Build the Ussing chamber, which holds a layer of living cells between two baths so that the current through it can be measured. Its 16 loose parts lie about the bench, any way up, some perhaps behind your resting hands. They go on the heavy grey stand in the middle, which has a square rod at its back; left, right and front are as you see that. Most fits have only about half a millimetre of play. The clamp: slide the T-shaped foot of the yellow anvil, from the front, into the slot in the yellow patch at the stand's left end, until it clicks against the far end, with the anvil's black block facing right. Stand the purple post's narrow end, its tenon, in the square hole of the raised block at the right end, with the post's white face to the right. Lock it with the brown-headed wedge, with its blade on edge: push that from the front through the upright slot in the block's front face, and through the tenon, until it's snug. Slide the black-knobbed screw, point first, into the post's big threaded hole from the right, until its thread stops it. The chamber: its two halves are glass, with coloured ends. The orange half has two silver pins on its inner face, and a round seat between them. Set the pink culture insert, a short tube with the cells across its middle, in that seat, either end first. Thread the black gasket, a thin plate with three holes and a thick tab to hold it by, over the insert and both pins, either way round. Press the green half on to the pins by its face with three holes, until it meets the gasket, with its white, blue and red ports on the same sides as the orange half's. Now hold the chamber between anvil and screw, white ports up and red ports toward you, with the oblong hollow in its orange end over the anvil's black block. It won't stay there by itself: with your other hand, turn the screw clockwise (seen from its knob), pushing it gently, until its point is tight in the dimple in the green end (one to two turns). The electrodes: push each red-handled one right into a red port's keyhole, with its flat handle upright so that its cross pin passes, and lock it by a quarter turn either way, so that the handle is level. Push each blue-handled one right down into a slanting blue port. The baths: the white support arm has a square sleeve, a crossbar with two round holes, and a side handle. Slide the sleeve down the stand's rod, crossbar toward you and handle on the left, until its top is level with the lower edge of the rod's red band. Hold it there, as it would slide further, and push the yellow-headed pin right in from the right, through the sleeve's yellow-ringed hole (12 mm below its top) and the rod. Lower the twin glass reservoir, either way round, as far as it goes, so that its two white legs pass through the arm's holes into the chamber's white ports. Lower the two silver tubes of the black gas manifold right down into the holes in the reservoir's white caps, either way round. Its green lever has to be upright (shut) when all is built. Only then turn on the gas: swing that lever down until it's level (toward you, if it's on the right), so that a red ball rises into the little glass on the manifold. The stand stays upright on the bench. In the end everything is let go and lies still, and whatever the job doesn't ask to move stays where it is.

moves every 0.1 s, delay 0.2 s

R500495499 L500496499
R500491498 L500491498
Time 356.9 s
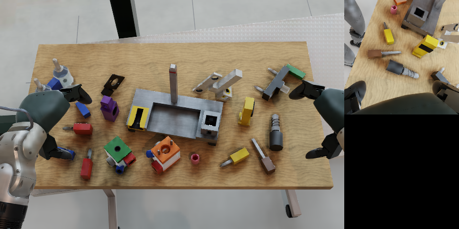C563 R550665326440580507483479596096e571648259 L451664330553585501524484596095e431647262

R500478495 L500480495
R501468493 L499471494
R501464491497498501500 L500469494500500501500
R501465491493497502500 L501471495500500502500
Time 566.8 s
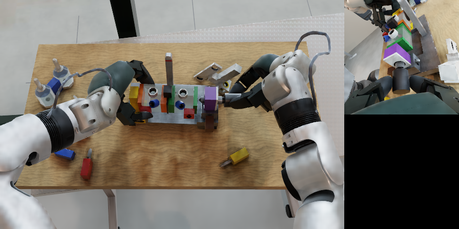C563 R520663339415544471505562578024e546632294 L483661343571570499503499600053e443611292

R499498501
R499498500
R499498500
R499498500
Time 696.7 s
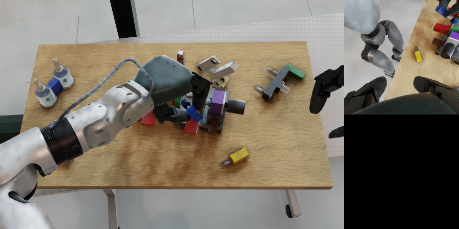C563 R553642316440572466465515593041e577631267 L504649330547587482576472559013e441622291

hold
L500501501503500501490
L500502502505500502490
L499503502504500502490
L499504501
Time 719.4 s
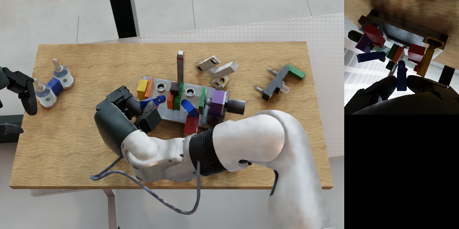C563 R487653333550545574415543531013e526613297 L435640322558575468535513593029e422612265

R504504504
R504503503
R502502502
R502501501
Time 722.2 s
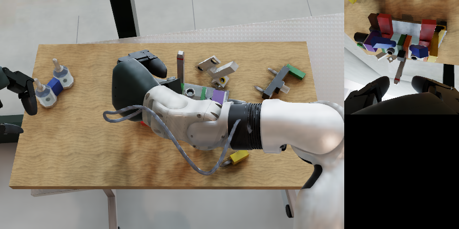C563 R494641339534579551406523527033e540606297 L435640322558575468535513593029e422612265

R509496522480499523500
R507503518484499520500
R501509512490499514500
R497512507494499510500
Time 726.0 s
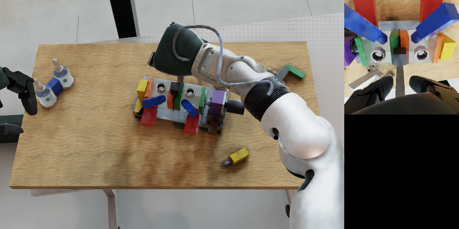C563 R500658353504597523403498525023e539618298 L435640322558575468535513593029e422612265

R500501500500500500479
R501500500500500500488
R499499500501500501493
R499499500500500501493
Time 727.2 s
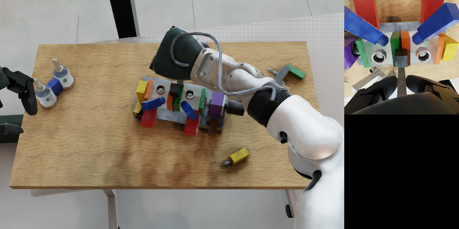C563 R499657350506596527404498528011e543617297 L435640322558575468535513593029e422612265

R489504482497496500493
R489505482497495500493
R489506483496495500493
R491506486496495500493
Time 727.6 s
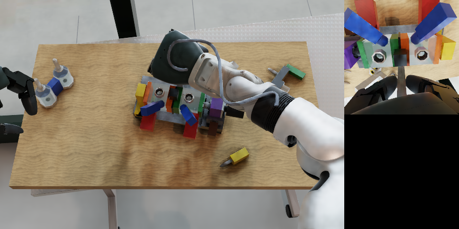C563 R499656348505596528404497529011e545617297 L435640322558575468535513593029e422612265

R491507488496495499493
R492507491496495499493
R494507494496495499493
R494507494496495499493
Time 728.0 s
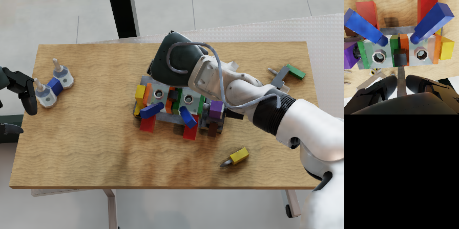C563 R499656348505596528404497529011e545617297 L435640322558575468535513593029e422612265

R494507493496495499493
R494506492496495499493
R493506491496495499493
R493505491497496499493
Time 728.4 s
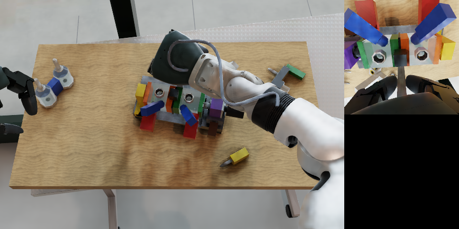C563 R499657349505596527404497528011e545617297 L435640322558575468535513593029e422612265

R493505491497496499493
R493505491497496500493
R493505491497496500493
R493505490497495500493
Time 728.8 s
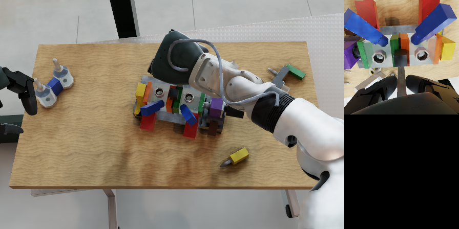C563 R499657349505596527404497528011e545617297 L435640322558575468535513593029e422612265

R493506490496495500493
R492506490496495500493
R492506490496495499493
R493505491497496499493
R493505491497496499493
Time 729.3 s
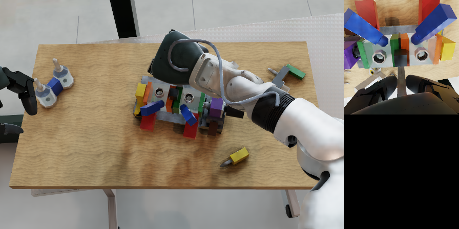C563 R499657349505596527404497528011e544617297 L435640322558575468535513593029e422612265

R494505493497496499493
R496506496496496499493
R497506498496496499493
R497505499497497500493
R497504498497497500493
R497503498497497500493
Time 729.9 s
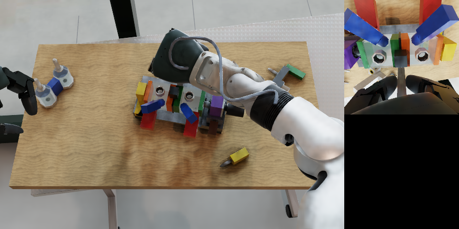C563 R499658350505596526404498528011e543617297 L435640322558575468535513593029e422612265

R497503499497497500493
R498502499498498500493
R498501499
R498501499
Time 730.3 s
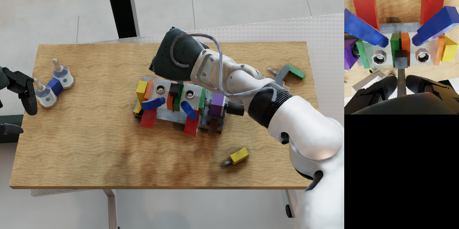C563 R500658351505597526404498527011e542618298 L435640322558575468535513593029e422612265

R499501500
R499500500
R500500500
R499500500
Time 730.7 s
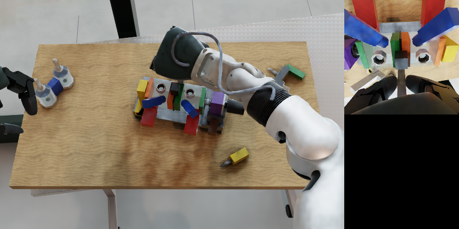C563 R500659352505597525404498526011e541618298 L435640322558575468535513593029e422612265

R499500500
R500500501
hold
hold
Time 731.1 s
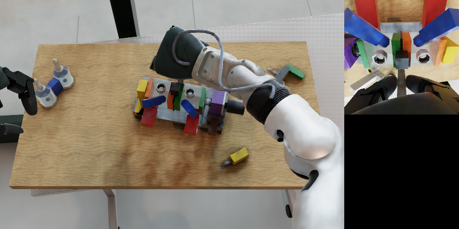C563 R500659352505597524403499524011e541618298 L435640322558575468535513593029e422612265

hold
hold
R500500501500501500525
R499500501500501500525
R499495499500501500518
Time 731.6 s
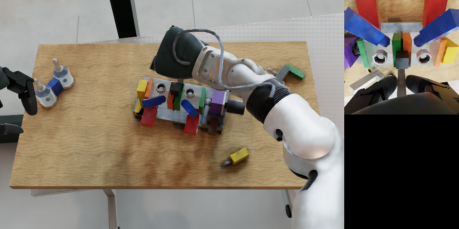C563 R500659352505597524403499524012e540618298 L435640322558575468535513593029e422612265

R500489497499500500514
R498478489500501502519
R496470483500502504516
R496465472502503508513
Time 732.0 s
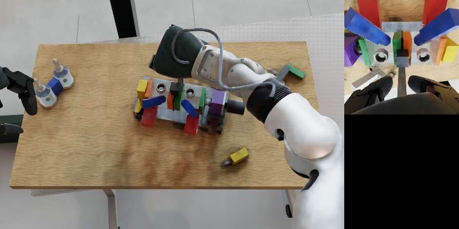C563 R500656351506597524403500525026e543616297 L435640322558575468535513593029e422612265

R497464466503504512509
R506470468505506516507
R513478473506507518506
R524489484507509519506
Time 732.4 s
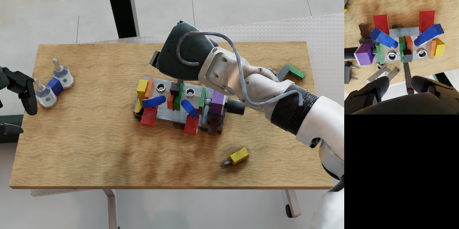C563 R502645342498596528406489531033e554614293 L435640322558575468535513593029e422612265

R530495493509509521505
R537507507510509520505
R542513517512509519505
R537518526511507515505
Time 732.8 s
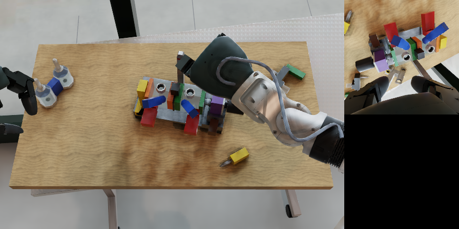C563 R515648340478590537418462543034e566619286 L435640322558575468535513593029e422612265

R531520531509506512505
R519518531506504508505
R512516528503503506505
R506512518502502503505
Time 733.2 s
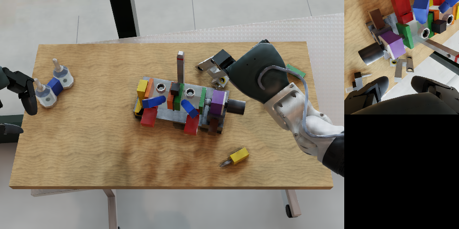C563 R524655349470583547426449544035e567624284 L435640322558575468535513593029e422612265

R503510510500501502505
R502506504
R500503501
hold
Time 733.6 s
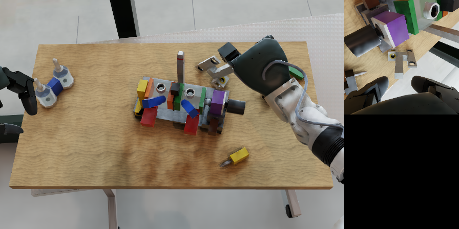C563 R525658354468581549428446544035e564627286 L435640322558575468535513593029e422612265

hold
hold
R496509503
R492517507
R494518510
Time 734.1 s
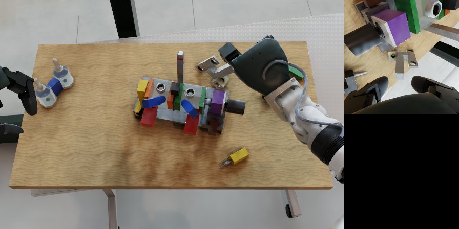C563 R523660355467581548429445544035e561629288 L435640322558575468535513593029e422612265

R500515509
R500513508
R499512508
R499509505
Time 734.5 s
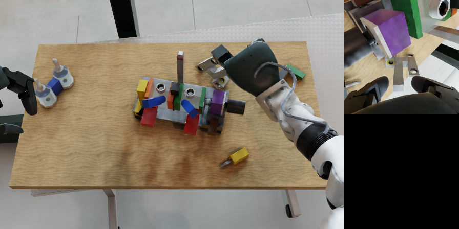C563 R522665358467581548430445545035e557632290 L435640322558575468535513593029e422612265

R502505504500500497500
R501501501500499497488
R500500500501499498488
R499500500501499498493
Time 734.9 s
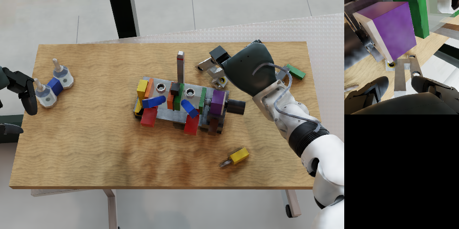C563 R521668359467582548430445546035e554633291 L435640322558575468535513593029e422612265

hold
hold
hold
hold
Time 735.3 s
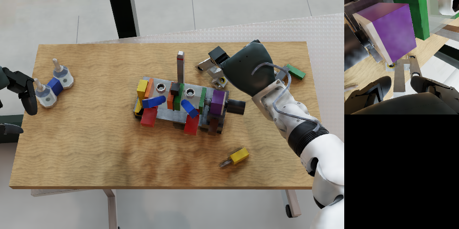C563 R521668359468582548429446545028e554633291 L435640322558575468535513593029e422612265

R500500500500500500474
R500500500500500500474
R500500500500500500484
R500500500500500500490
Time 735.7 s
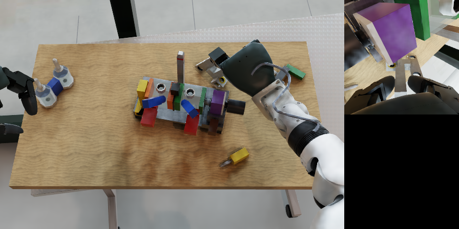C563 R521668359468582548429446544014e554633291 L435640322558575468535513593029e422612265

R500500500500500500490
R500500500500500500490
R500496500
R500491500
R499485500
R499481500
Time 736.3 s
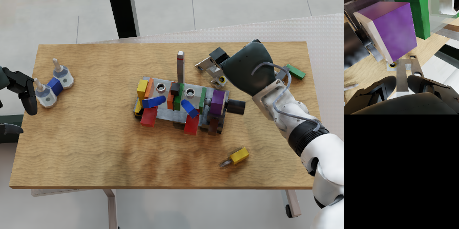C563 R521667359469582548428447545014e555632291 L435640322558575468535513593029e422612265

R499486500
R499492500
R499496500
R500497501
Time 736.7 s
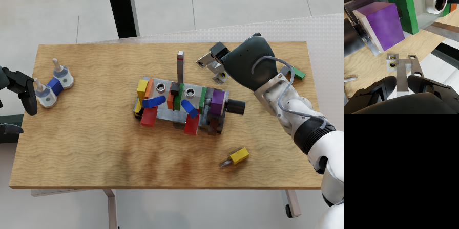C563 R521663359470582548427448544014e557630290 L435640322558575468535513593029e422612265

R501497501
R501497501
R500498501
hold
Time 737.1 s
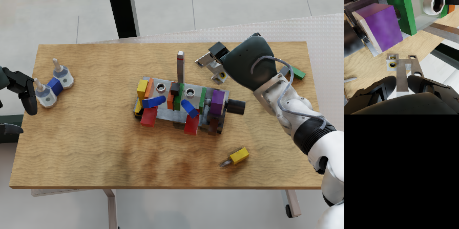C563 R521663359469582548427447544014e557630290 L435640322558575468535513593030e422612265

hold
hold
hold
hold
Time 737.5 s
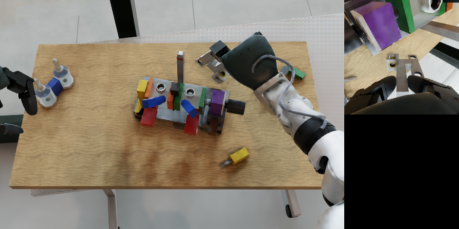C563 R521662359469582548428446545014e557630290 L435640322558575468535513593030e422612265

R500496500
R499493499499499499490
R499484498498499498490
R498476498498499498490
R496467495496499497490
R495461494495499495490
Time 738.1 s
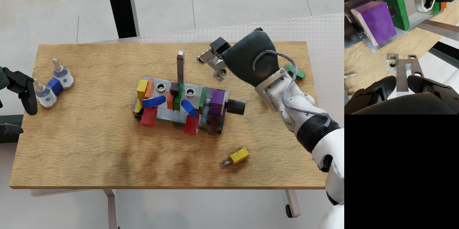C563 R522657359470583547427449545014e558626290 L435640322558575468535513593030e422612265

R494458490494499494490
R494458488493499494490
R492459485492499493490 L502500499504502501515
R490459484491499492490 L503499499508504502515
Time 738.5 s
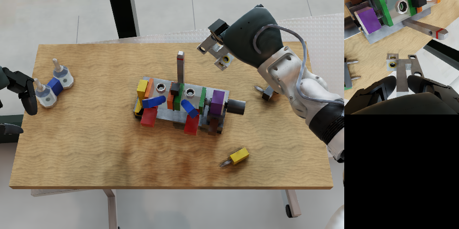C563 R521642356476588541423457548014e561618290 L435640322558575468535513593030e422612264

R489461481491498491490 L512497497516508503512
R489462479490498491490 L520494495523511504509
R489465477489498490490 L531492492528514505507
R488466475488498490490 L539490490530516505506
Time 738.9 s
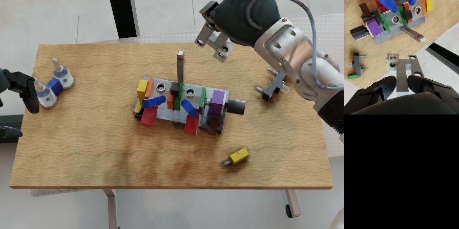C563 R517627350485594532418470550014e561608289 L437639321554581478539499592038e422609261

R487469474487498489490 L544490489531516505505
R486471472487498488490 L546491488531516505505
R485475470486499487490 L546492488530515505505
R485477469485499486490 L546493487530515506505
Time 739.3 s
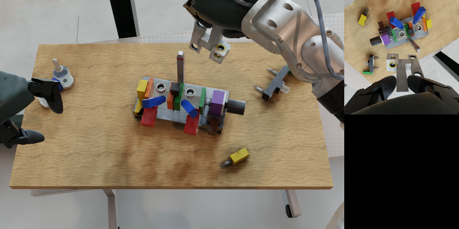C563 R511613339500599517414492549014e555598289 L453633317546589505558466574039e422603254

R485485470484499486490 L545493488530514506505
R487491471485499486490 L545492489531513506505
R489501474486500487490 L545490490532513506500
R490508477487500487490 L545490489533514506500
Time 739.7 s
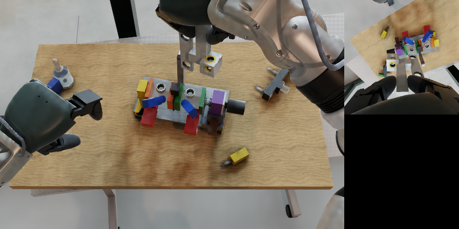C563 R505606327517599501412515546014e548591289 L469630313543585530571447547040e423603253

R492518482488501488490 L546489489533514506500
R494525485489500489490 L546489489533514506500
R496530490491501491490e496512508 L544489491533513506500
R498533494493501493490e498515509 L541490492534513506500
